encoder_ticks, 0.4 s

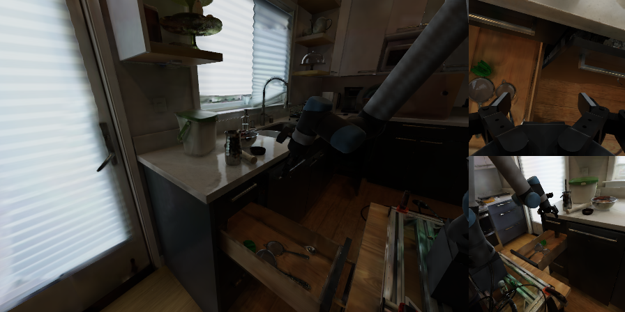R joints -200 -70 134 -176 -90 -31, 514 -45 34, 34 -12 -93, 16 -97 19, 85. Camera 231 582 351, 63 -69 -36, -74 -67 -2
-228,1252,3576,49,1022,1692,85

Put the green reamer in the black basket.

-217,1222,3640,25,1024,1623,85
